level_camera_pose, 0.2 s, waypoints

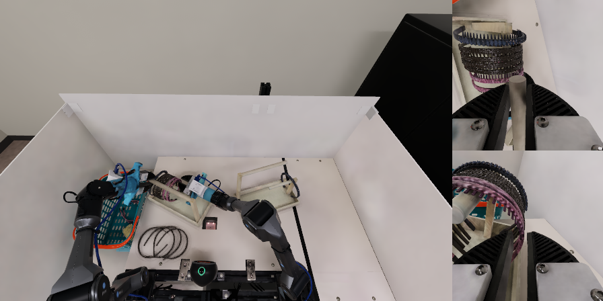R -211 813 469, -85 16 50, 44 -31 84, 15. L -310 680 397, 31 72 62, 32 -70 64, 17. Camera 923, 1 77 64, 100 -1 0
R447703367415516550544469584015 L423670349531572562532430564017

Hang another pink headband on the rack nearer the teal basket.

R449703367415516550544469584015 L423670349532572562532430564038
